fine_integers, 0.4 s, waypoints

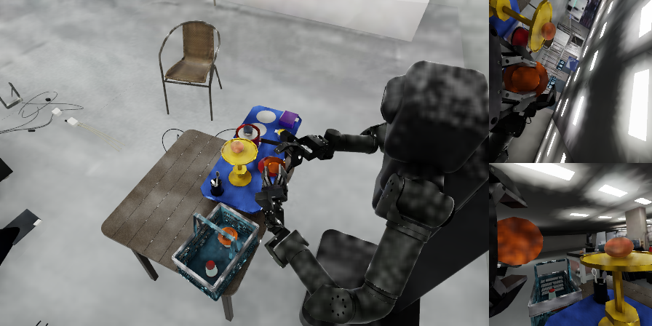R 417 47 357, 58 82 0, -9 6 -99, 107. L 405 70 360, 35 -90 27, -89 -23 40, 47. Camera 228 750 1192, 26 -60 -75, -92 -39 0
41688,4748,35691,-14843,5657,-3966,10660,40495,7007,36035,13100,-5270,12792,4692

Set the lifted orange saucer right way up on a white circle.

42068,5354,35817,-14800,5608,-4004,6648,40490,7003,36026,13088,-5267,12796,46
